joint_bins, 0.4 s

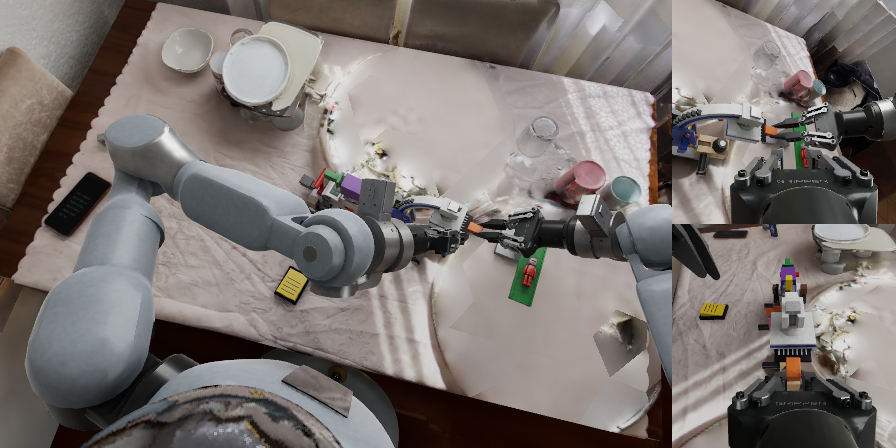R joints 2 37 -51 82 38 -12 -66, 488 -132 194, -4 71 -70, 100 2 -4, 18. L joints 6 -53 42 -133 -129 -14 -73, 408 -85 307, 58 -50 -65, -1 -80 60, 28. Camera 100 -12 1011, 31 16 -94, 46 -89 0

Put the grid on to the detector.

128 131 128 130 128 124 131 0 128 128 128 128 128 128 128 72
